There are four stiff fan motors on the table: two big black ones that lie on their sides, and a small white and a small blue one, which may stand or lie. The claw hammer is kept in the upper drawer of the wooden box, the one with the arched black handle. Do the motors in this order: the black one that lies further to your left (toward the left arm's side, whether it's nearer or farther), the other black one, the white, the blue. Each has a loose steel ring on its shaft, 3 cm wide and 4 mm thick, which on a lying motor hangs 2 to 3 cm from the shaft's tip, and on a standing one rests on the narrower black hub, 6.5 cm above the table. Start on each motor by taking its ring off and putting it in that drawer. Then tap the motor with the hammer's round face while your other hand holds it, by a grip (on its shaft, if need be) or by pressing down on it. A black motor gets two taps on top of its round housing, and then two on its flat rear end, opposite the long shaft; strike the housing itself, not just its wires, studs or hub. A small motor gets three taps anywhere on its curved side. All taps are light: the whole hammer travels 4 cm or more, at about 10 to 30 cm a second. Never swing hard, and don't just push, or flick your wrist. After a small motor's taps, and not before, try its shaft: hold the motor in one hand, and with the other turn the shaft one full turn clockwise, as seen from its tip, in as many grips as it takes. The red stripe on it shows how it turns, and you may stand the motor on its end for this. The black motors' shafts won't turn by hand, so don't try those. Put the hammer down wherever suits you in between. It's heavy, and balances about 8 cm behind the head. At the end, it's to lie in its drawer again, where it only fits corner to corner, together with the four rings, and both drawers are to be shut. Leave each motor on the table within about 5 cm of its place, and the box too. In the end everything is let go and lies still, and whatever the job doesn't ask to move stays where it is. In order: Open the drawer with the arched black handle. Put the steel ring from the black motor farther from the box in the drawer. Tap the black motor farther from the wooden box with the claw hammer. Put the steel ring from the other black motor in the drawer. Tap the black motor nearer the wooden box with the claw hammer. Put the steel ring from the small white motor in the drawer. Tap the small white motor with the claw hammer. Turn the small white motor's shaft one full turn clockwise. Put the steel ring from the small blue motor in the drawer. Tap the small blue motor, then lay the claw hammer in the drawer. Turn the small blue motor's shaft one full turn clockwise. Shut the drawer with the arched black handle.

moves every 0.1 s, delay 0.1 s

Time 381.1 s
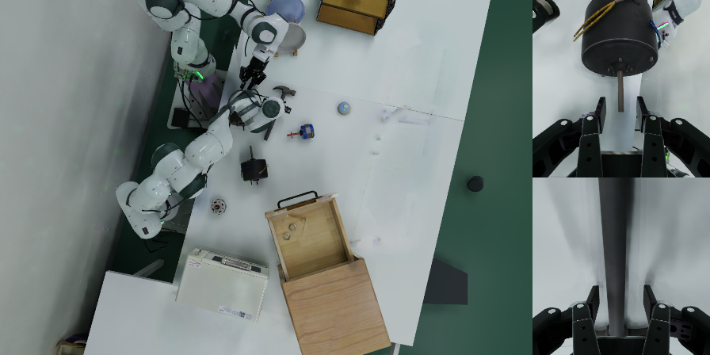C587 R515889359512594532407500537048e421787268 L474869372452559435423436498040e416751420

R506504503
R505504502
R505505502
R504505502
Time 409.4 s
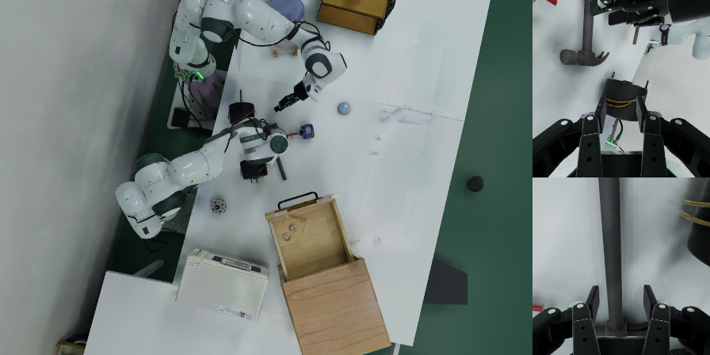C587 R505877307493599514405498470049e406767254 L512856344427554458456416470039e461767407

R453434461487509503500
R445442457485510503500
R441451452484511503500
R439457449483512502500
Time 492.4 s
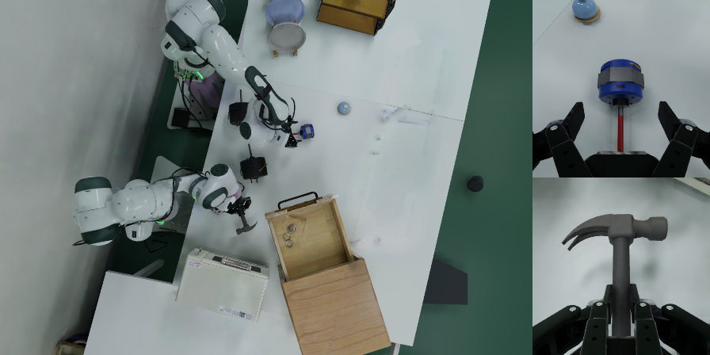C587 R471876225519583447406500467021e366753235 L540874322569572513519500402087e441760393

L500496501
L500496502
L499497502
L500498502
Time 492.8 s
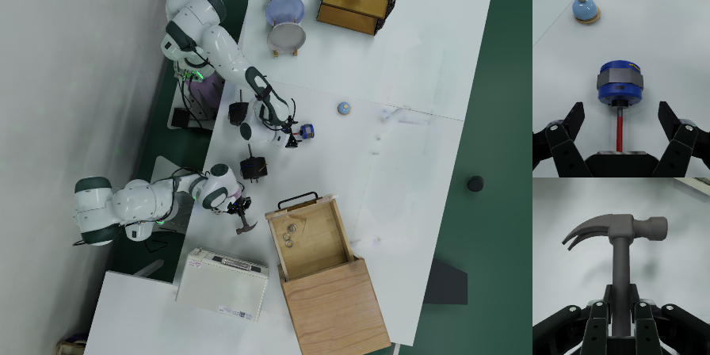C587 R471876225519583447406500467021e366753235 L540873322569571514519500402087e441760393

L500498502
L499498502
L499498502
L499498501
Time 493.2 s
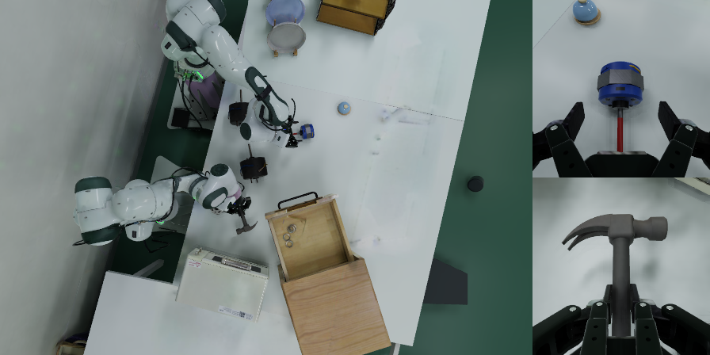C587 R471876225519583447406500467021e366753235 L541873322569571514519500402087e441760393

L499499501
L498499501
L498499501
L498500502
L498500502
L499501502
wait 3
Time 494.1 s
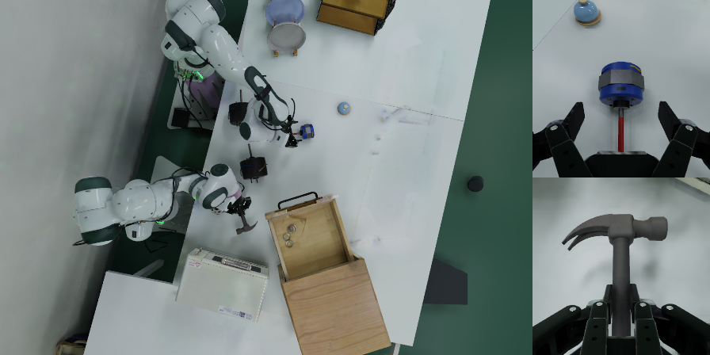C587 R471877225519583447406500467021e366753235 L540873323569571514519500402087e441760393

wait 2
L504504500
L507508501
L515516502
L521524503
L526531502
L530535498
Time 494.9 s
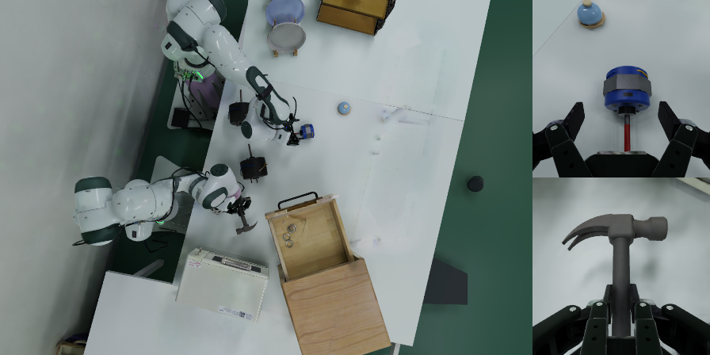C587 R471877225519583447406500467021e366753235 L544876326570569516520502402087e443761393

L530533494
L528530492
L523525492
L518523493
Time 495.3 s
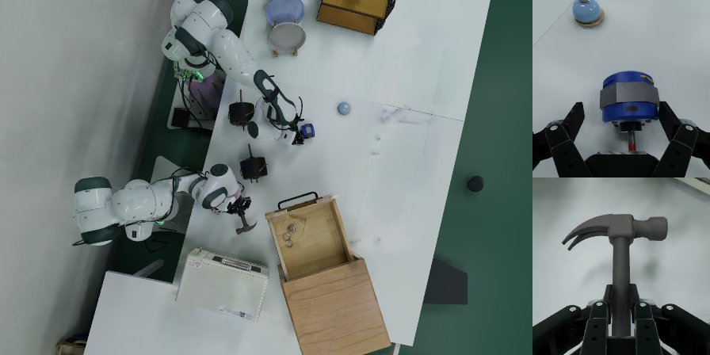C587 R471876225519583447406500467021e366753235 L550881327570570515520501402087e447764390

L513519494
L510515493
L508512493
L508509492
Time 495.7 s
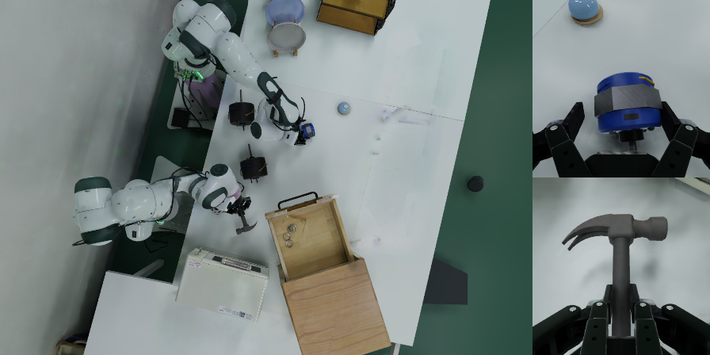C587 R471876225519583447406500467021e366753235 L551884327570570516520502402087e450766389

L507508492
L507508492
L507508493
L505506495
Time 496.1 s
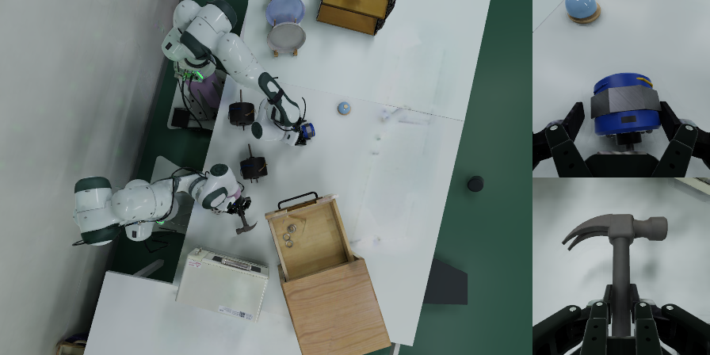C587 R471876225519583447406500467021e366753235 L552885326569571514520500402087e451767389

L503504496500501500460
L501501498500500500460
L499498499500500500460
L498497499500500500460
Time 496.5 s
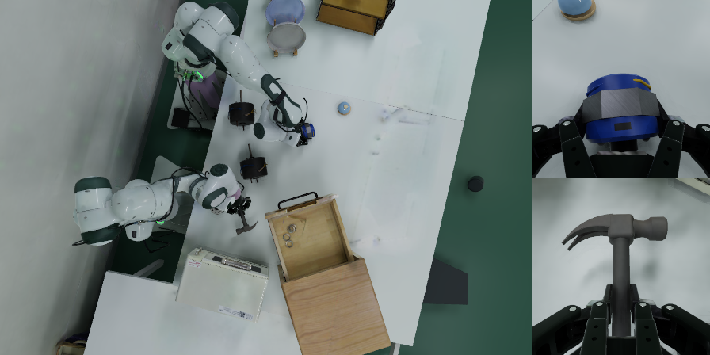C587 R471876225519583447406500467021e366753235 L553887326569571514519500402072e452768388

L498497500500500500460
L498497500500500500460
L498497500
L498497500
L498497500
L498497500
L498497500
L498498500
L498498500
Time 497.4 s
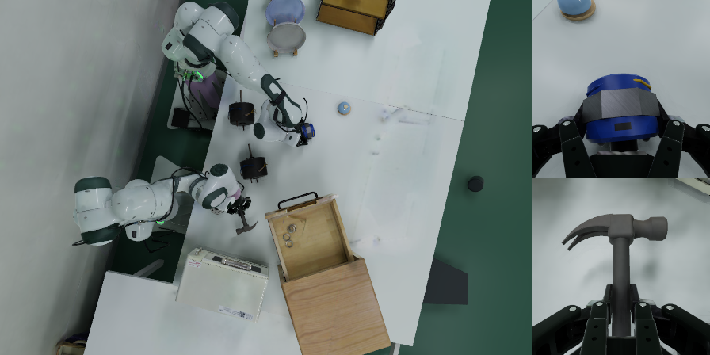C587 R471876225519583447406500467021e366753235 L553887325569571514519500402072e452768388

R504493509499494503490 L499491501
R507485519497488505490 L499485502
R514471537494477508490 L499474502499498502490
R519458552492468512490 L500464502498497503490
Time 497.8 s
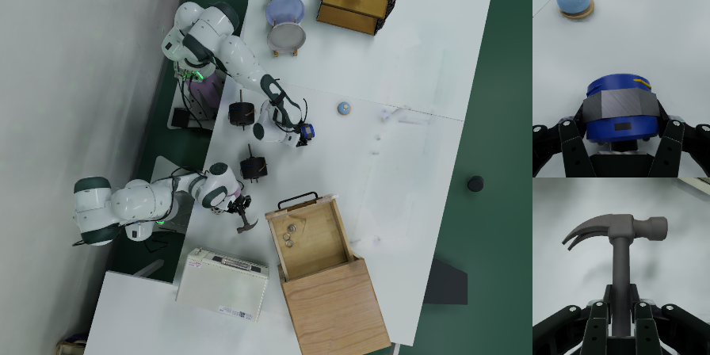C587 R473875229522583448409498458021e365753235 L552887325568572514520500402072e451767388

R522452558489463514490 L501463503495491509490
R522452559488461516490 L502466503492485515490
R522458555487461517490 L504474504488480521490
R522464550486461518490 L507482505487476524490
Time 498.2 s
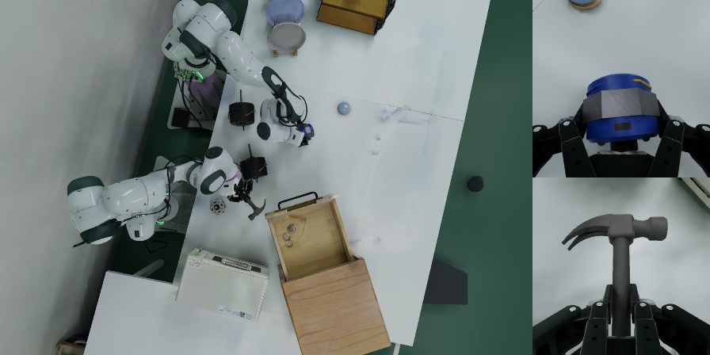C587 R480861246534579450433483428021e362753235 L550881324554583515534495406072e450766390

R523470546485462518490 L507489504485475526490
R525474545484462518490 L507493502484475527490
R527478543482462518490 L507497498481477527490
R529481542481462518490 L507499495478477527490
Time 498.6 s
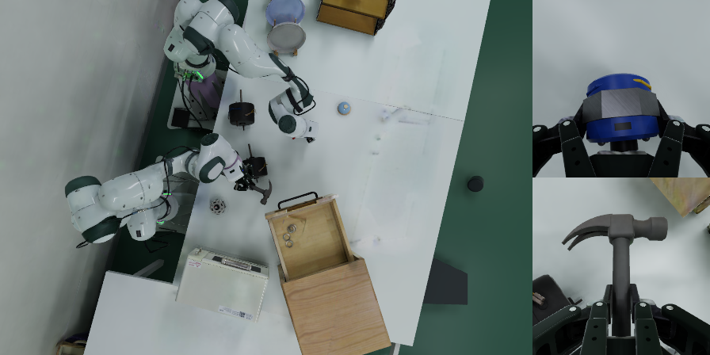C587 R486852259543578454469465412021e363753236 L549879325526596510560492420072e454766394

R531483540479462517490 L507499494476478527490
R533485538478462516490 L507498494475478526490
R534487536477462515490 L507496493473478525490
R535489535476462515490 L506495492471478524490
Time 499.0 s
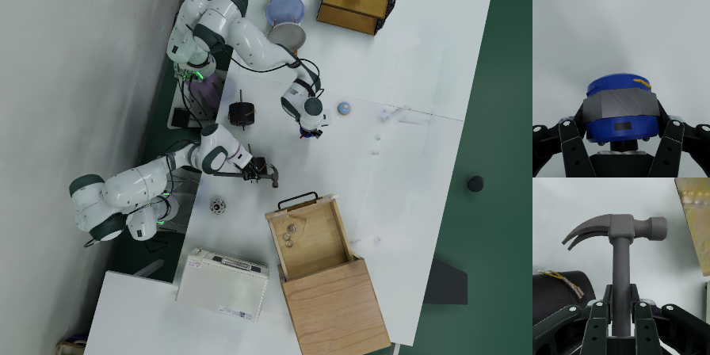C587 R494846269550575457509446416021e368753238 L550881325501599487580492440072e460769399

R535491534476462515490 L505494492469479522490
R536493534476462514490 L504493492467479520490
R537496533476462513490 L504493492467479518490
R538498532475463513490 L504494492467479516490
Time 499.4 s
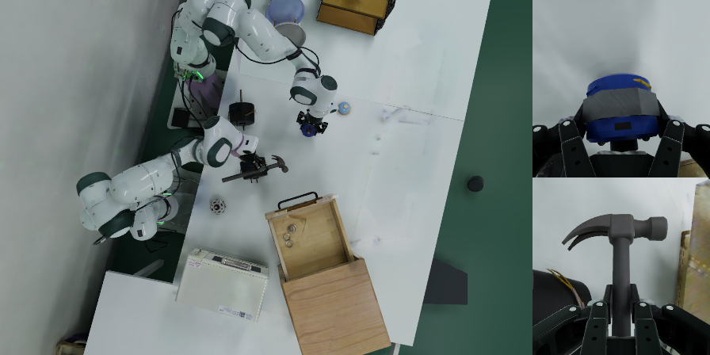C587 R502843277557571459543432441021e374753240 L550882323486589456593496463072e466772406

R538500530474463513490 L504500493472482513490
R538502529474463512490 L504505492477485510490
R539505527474464512490 L504508492485491506490
R539506525473464511490 L504509492490495502490
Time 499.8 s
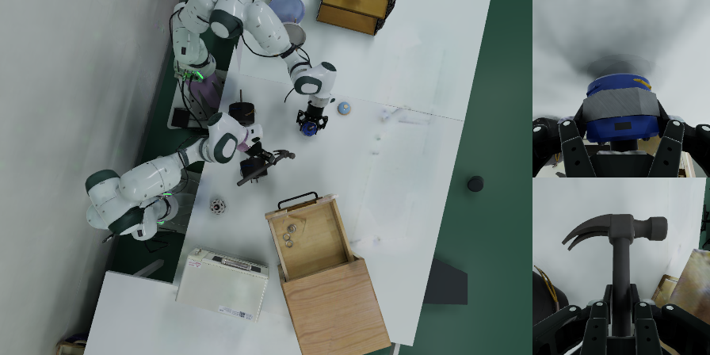C587 R510843284564567463565427480021e380755242 L550886323485575435598501479072e470774412

R540508521472465511490 L505504492493497500490
R541510519472465510490 L505502493495498500490
R542513516472465510490 L503502494496499500490
R543515514471465509490 L503502495497499500490
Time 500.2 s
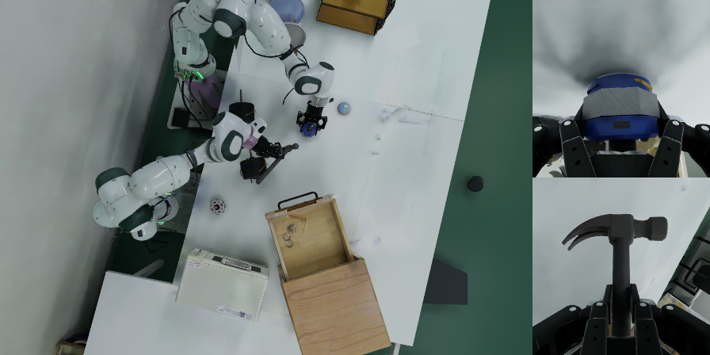C587 R519845289570564468571434524021e388756243 L551887322486573433598501481072e472775413

R543517511471466509490 L503502495497499500490
R543519510470467508490 L502502496497499500490
R543522508470467508490 L502502496497499501490
R543524507470467507490 L502502496497499501490
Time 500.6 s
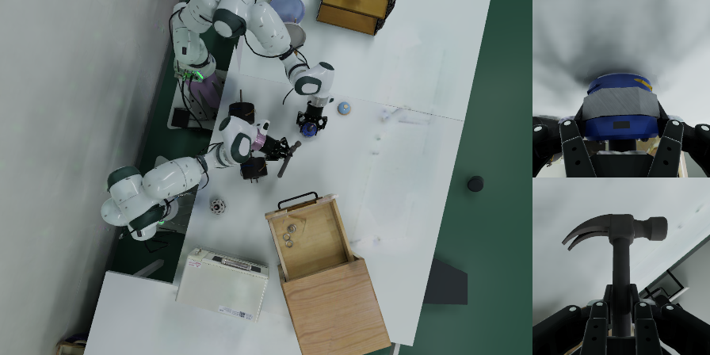C587 R529850290576560473560453564021e396759244 L551887322487573433598500481072e472776413

R544529503470468507490 L502502496497500501490
R544533499469468507490 L502502497
R542534497471471506490 L502502498
R540534497474473505490 L501502498
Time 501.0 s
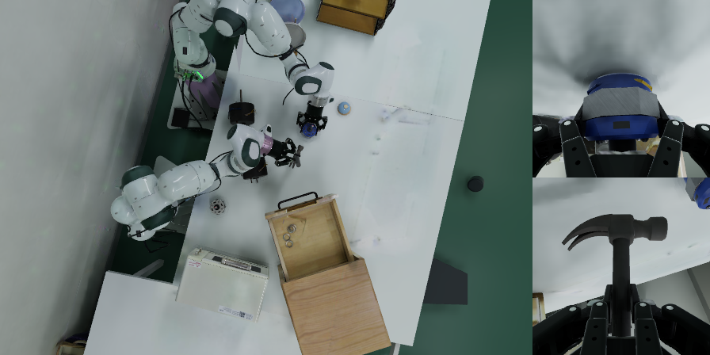C587 R538858288580557479538481591021e404763245 L551887322487571431598500481072e472776414

R533527500480479504490 L501502498
R527520502486484503490 L501502498
R519511506492490502490 L501502498
R513505507496494501490 L501502499
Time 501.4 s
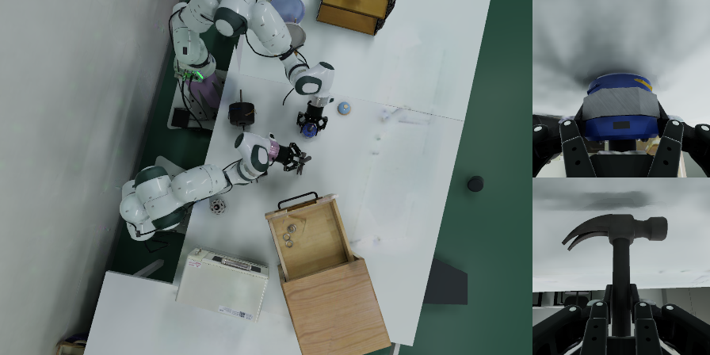C587 R545865285581556482522499598021e411767245 L551887321486571431598500481072e473776414

R510502508499496501490
R508501507
R507501507 L500502501
R507502506 L500502501
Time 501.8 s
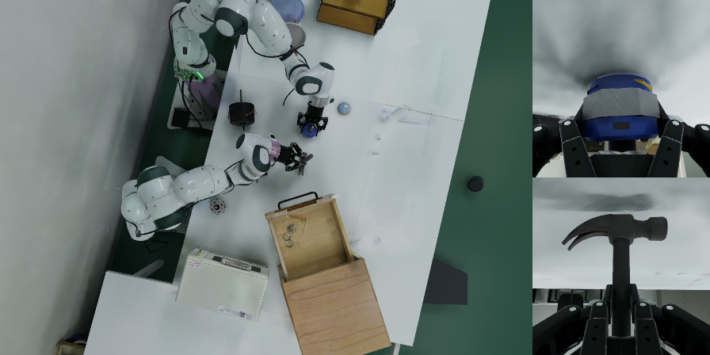C587 R546865286582555483520500598021e412768245 L551887321486571431598500481072e473777414

R506503504 L499502501
R505503503 L499502501
R503503501 L499502501
R501501501 L499502501
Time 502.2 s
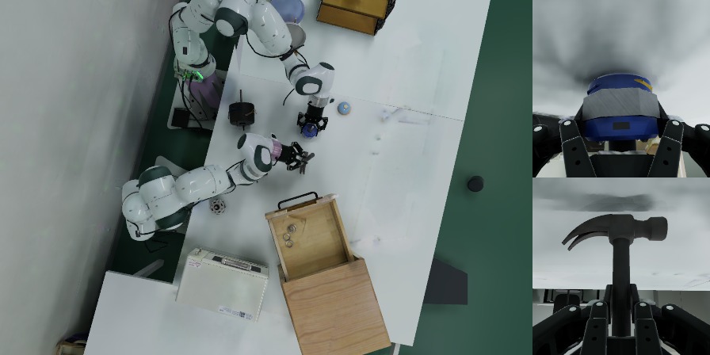C587 R547865287581556485518500598021e413769245 L551887321486571430598500481072e473777414

L499502501
R498499501 L499502501
R498499501 L499502501
R498499500 L499502501
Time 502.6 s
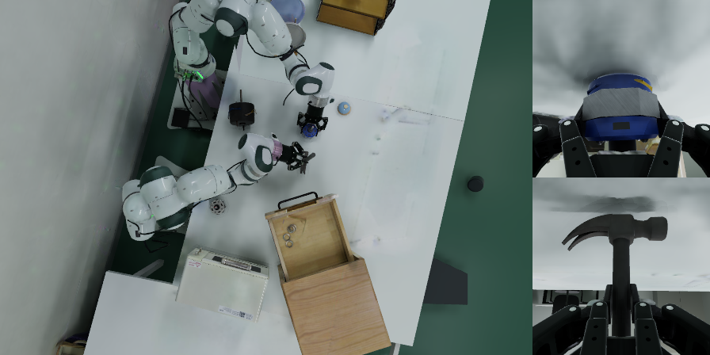C587 R548865288581556485518500598021e414769245 L551887321486571430598500481072e473777414

R498500499 L499502501
R498500498 L499502501
R498500498 L499502501
R502500519500501499490 L499502501
R506500540 L499502501
R510500552 L499502501
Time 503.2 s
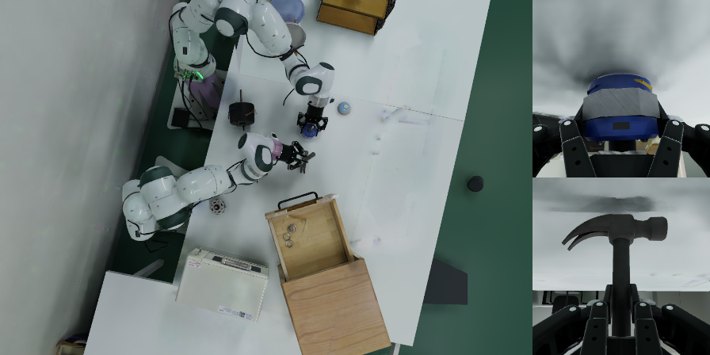C587 R547865291581556486518499598021e415770246 L551887321486571430598500481072e473777414

R513501556 L499502501
R515503553 L499502501
R516504549 L499502501
R509505508 L499502501
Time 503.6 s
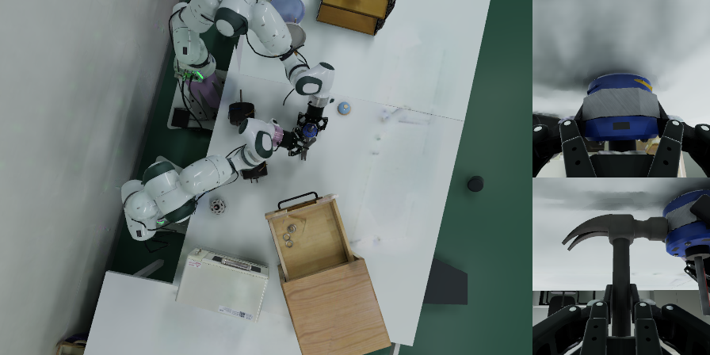C587 R549864305581556484519500598021e417773249 L552887321487571430598500481072e473777414

R501504478 L498502500
R493503451 L497502499
R487501428 L497502499
R490498463 L497502499
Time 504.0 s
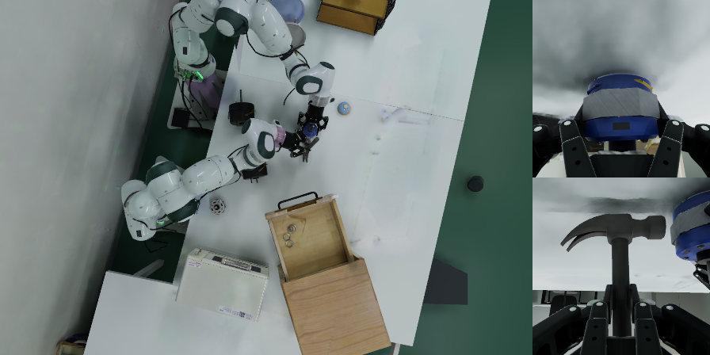C587 R551867297581556484518501598021e418774249 L552887321487571430598500481072e473777415

R493496508 L497502499
R496494545 L497502499
R499496561 L497502499
R505499558 L497502499
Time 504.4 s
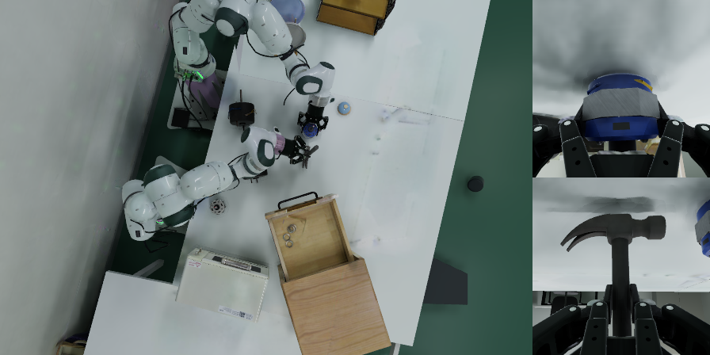C587 R549865300581556486518499598021e417773248 L552887321487571430598500481072e473777415

R511503551 L497502499
R508505506 L497502499
R501505475 L496501498
R493503449 L495501497
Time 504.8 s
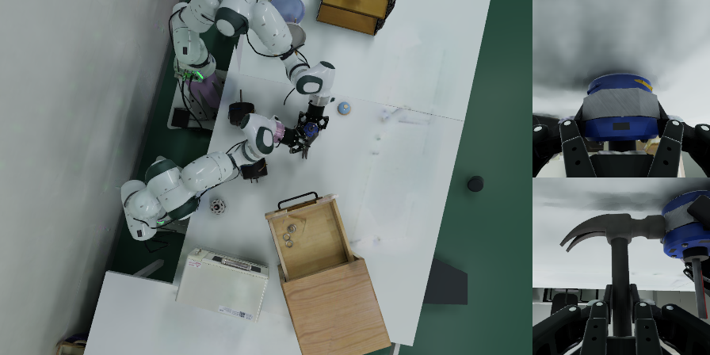C587 R550865305581556484519501598021e418774250 L552887322487571430598500481072e473777415

R487501426 L495501497
R490498463 L495501497
R493496510 L495501497
R496494547 L495501497
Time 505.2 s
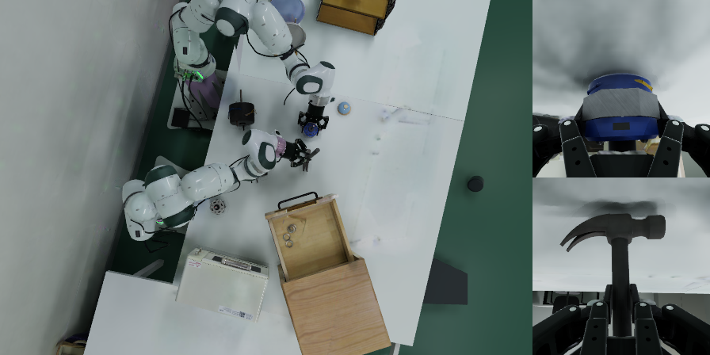C587 R551866290581557484519501598021e417773247 L552887322487571430598500481072e473777415

R500497563 L495501497
R506500559 L495501497
R512503552 L495501498
R508505507 L496501499
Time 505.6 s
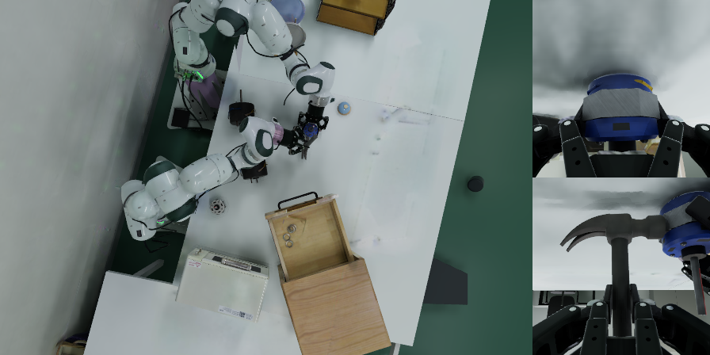C587 R549864306581556483519501598021e418774250 L552887322487571430598500481072e473777415

R501505480 L496501499
R493503455502499498490 L496501499
R487501431 L496501499
R485498441e481479476 L496501499
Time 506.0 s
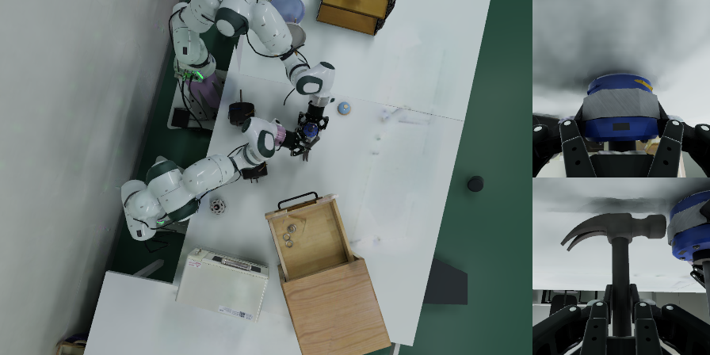C587 R551867298581556484519501598021e418774249 L552887321487571430598500481072e473777415

R484496461 L496501500
R485494485 L496501500
R487495501 L496501500
R489496505 L496501501
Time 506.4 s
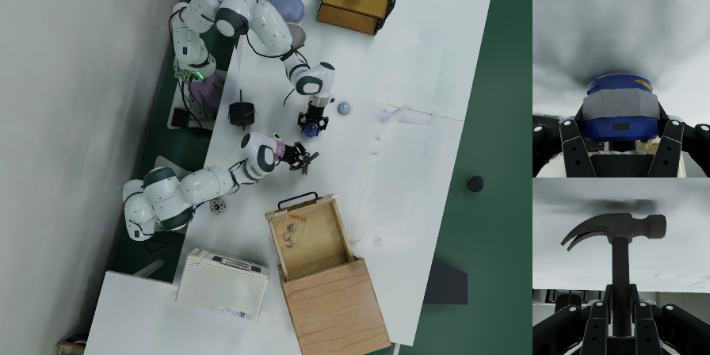C587 R550866288581556483519501598021e416771244 L552887321487571430598500481072e473777414

R491497503 L497501501
R494497498 L497501501
R496497497 L497501501
R498497497 L497501501
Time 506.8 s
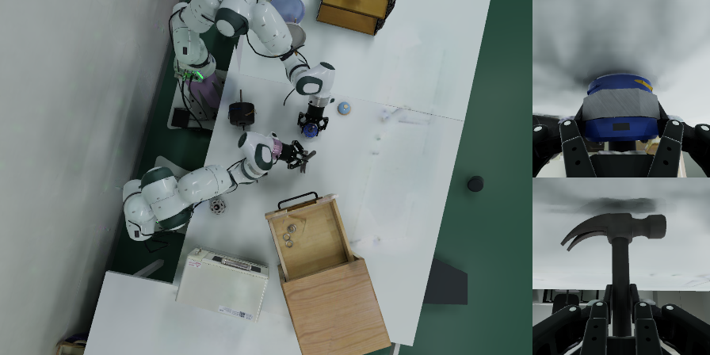C587 R547866289582555485518500598021e415770244 L552887321487571430598500481072e473777414

R500498497 L497501501
R501499498 L497501501
R502500498 L497501501
R502500500 L497501501
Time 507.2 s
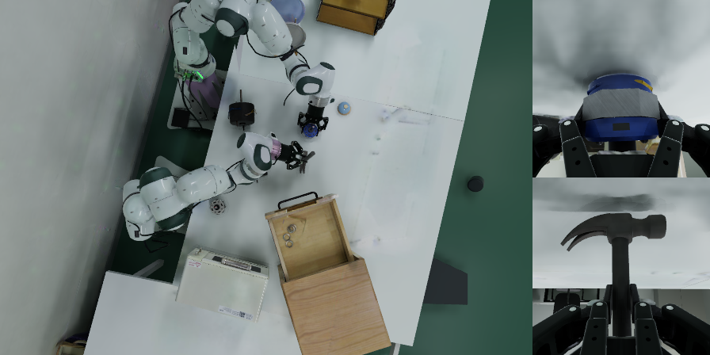C587 R547865288582555484519500598021e414769244 L552887321487571430598500481072e473777414

R502501501 L497501501
R501501502 L497501501
R501501501 L497501501
R501501501 L497501501
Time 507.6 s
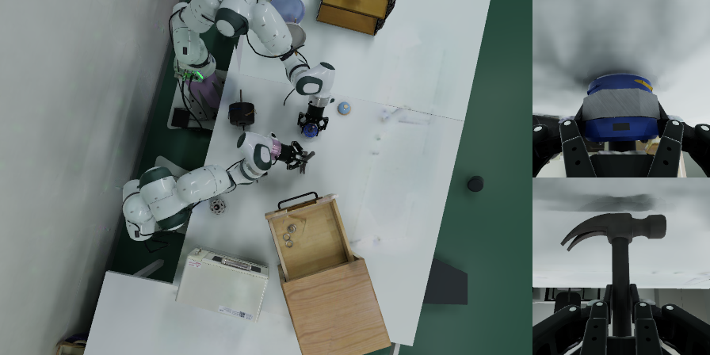C587 R547865288582554484519500598021e414769244 L552887321487571430598500481072e473777414

L497501501
L497501501
R498490495503506500490 L497501501
R494480490506511499490 L497501501
R487461480511522498490 L497501501
R480445473515530498490 L497501501
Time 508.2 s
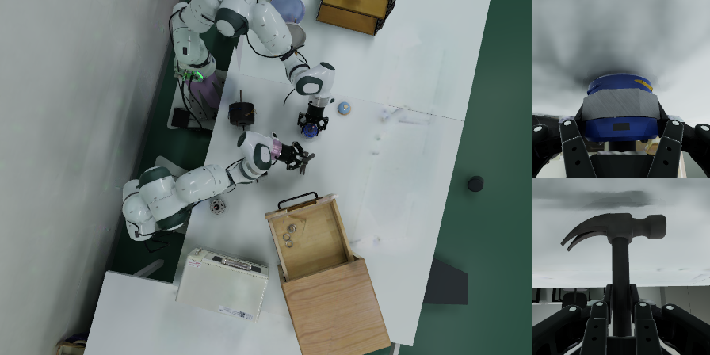C587 R547862285581554479528495596021e411768244 L552887321487571430598500481072e473777414

R474438468518536499490 L497501501
R471437467520537499490 L497501501
R472443466521537501490 L497501501
R476450465523536503490 L497501501
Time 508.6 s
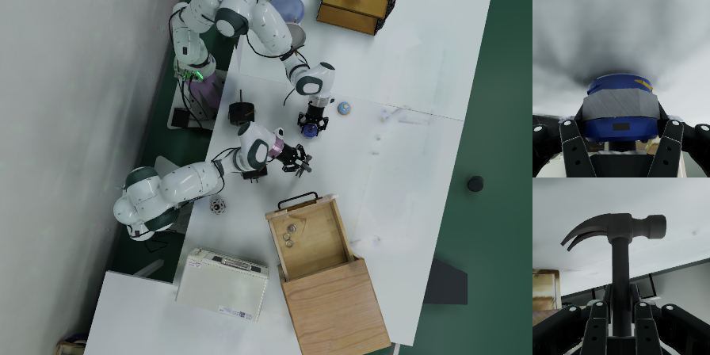C587 R542842276571558460561477575021e403762243 L552887321487571430598500481072e473777414

R482455466524535504490 L497501501
R489457468526534505490 L497501501
R495460469528532506490 L497501501
R500462470530531507490 L497501501
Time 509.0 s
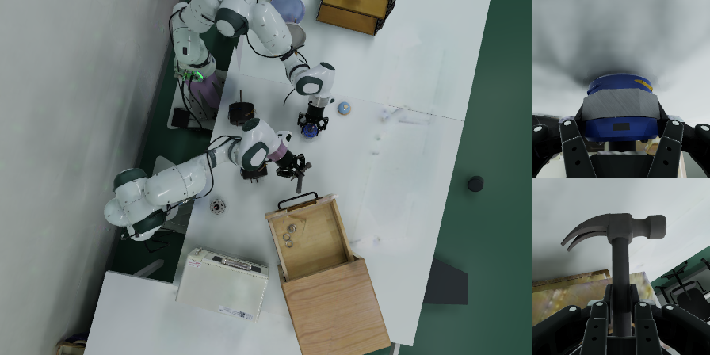C587 R536828264552571453584464540021e397759241 L552887321487571430598500481072e473777414

R504464471532529508490 L497501501
R507466472534526508490 L497501501
R512468473536523509490 L497501501
R515471474537520509490 L497501501
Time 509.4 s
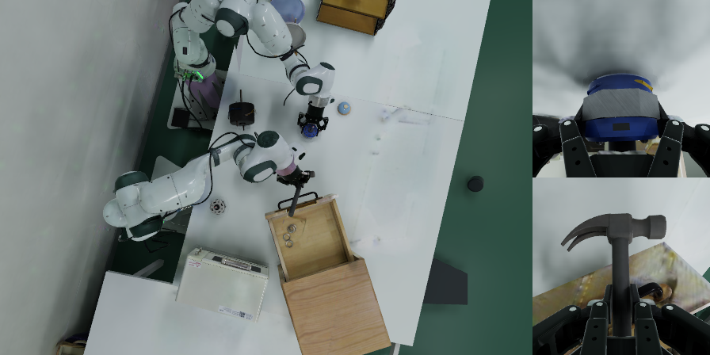C587 R534816254534588466593463498021e398759238 L552887321487571430598500481072e473777414

R521474475539516508490 L497501501
R526476475541513507490 L497501501
R530479475543509505490 L497501501
R533480474544506503490 L497501501
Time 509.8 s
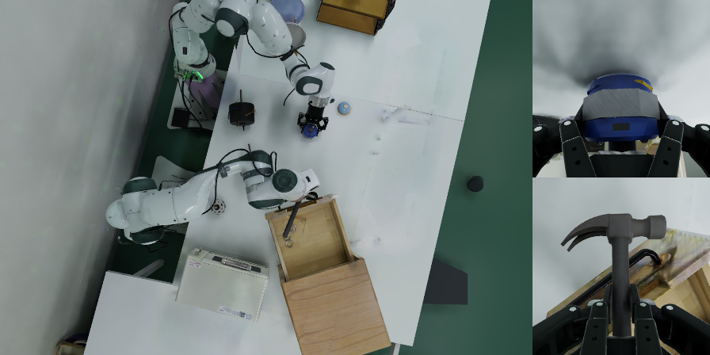C587 R535808244523597497591478466021e402761232 L552887321487571430598500481072e473777414

R537482474544502500490 L497501501
R540484473543500497490 L497501502
R544488474537498496490 L497501502
R547492474532497495490 L497501502
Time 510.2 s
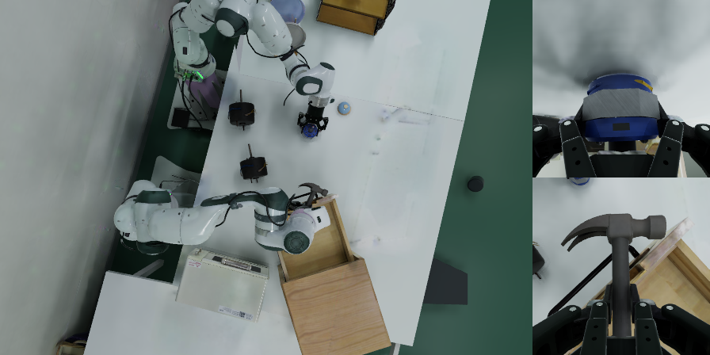C587 R541805235522592533589495455021e410766223 L552887321487571430598500481072e473777414

R547498475524496494490 L497501502
R547502476518496493490 L497501502
R536509474517496492490 L497501502
R524514474519496490490 L497501502
